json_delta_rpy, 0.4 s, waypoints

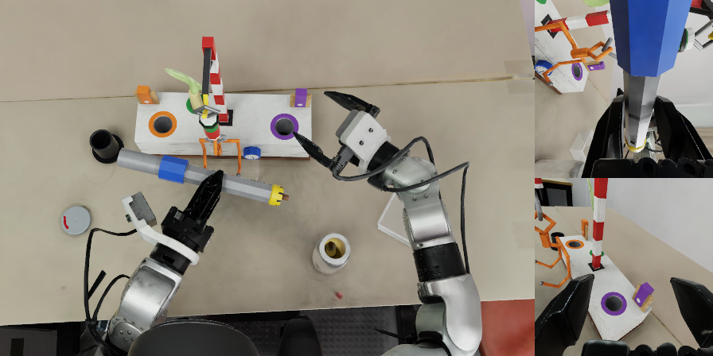R 397 -119 189, 63 76 -18, 78 -60 19, 70. L 286 16 226, 89 -45 -9, 2 -14 99, 26. Camera 79 -54 924, 29 0 -96, 1 -100 0

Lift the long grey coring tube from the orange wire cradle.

{"right": {"position": {"x": 0.0, "y": 0.0, "z": -0.1}, "grip": 0.83}, "left": {"position": {"x": 19.7, "y": 5.4, "z": -76.7}, "rotation": {"roll": -6.1, "pitch": 6.3, "yaw": 0.6}, "grip": 0.00}}
